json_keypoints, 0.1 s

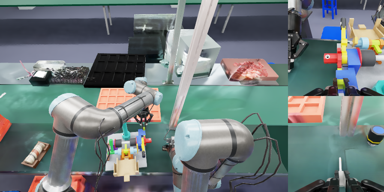R 401 -142 10, 65 2 -76, 3 -100 0, 12. L 474 40 99, -67 -9 -73, -14 99 0, 14. Camera -59 10 974, 68 4 -73, 5 -100 0
{"right": {"points": [323.3, -144.0, 101.3, 400.4, -125.7, 9.7, 401.3, -157.9, 9.7]}, "left": {"points": [554.9, 51.1, 186.9, 471.7, 57.0, 99.0, 476.4, 23.3, 98.9]}}

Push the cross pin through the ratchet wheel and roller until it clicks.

{"right": {"points": [323.3, -144.6, 107.0, 400.5, -131.8, 15.5, 401.0, -151.8, 15.3]}, "left": {"points": [554.9, 51.1, 186.9, 472.6, 50.1, 99.0, 475.4, 30.3, 98.9]}}
